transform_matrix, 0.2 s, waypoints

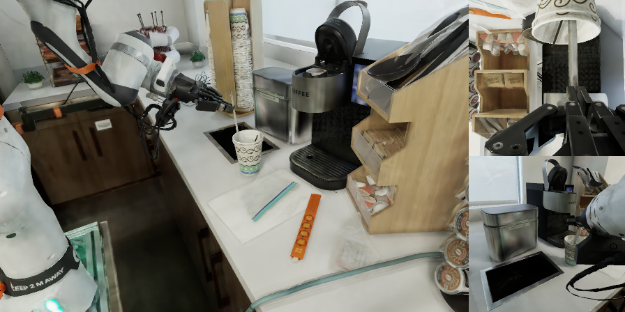R 507 175 207, 74 -52 -43, 57 82 0, 8. Camera 204 -545 500, 34 80 -50, 90 -43 -9
matrix: -0.347 0.573 0.742 0.507 0.248 0.819 -0.517 0.175 -0.904 0.004 -0.427 0.207; gripper: 0.008

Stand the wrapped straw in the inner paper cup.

matrix: -0.332 0.573 0.749 0.501 0.227 0.820 -0.526 0.176 -0.916 -0.004 -0.402 0.180; gripper: 0.007
